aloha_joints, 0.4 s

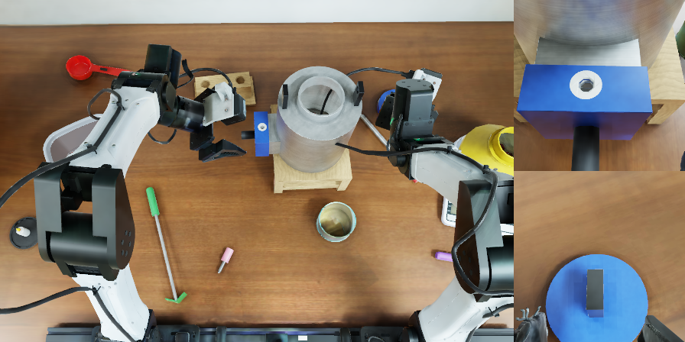R joints 4 107 55 11 18 17, 480 -268 93, 74 -26 -62, -35 -94 -2, 37. L joints -6 114 85 -51 51 77, 388 78 148, 3 -79 -62, -100 -6 3, 88. Camera 30 33 898, 35 1 -94, 1 -100 -1
[-0.112, 1.982, 1.490, -0.894, 0.882, 1.339, 0.92, 0.070, 1.870, 0.962, 0.195, 0.318, 0.300, 0.39]

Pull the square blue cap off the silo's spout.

[-0.093, 1.989, 1.489, -0.883, 0.926, 1.358, 0.93, 0.070, 1.870, 0.962, 0.195, 0.318, 0.300, 0.40]
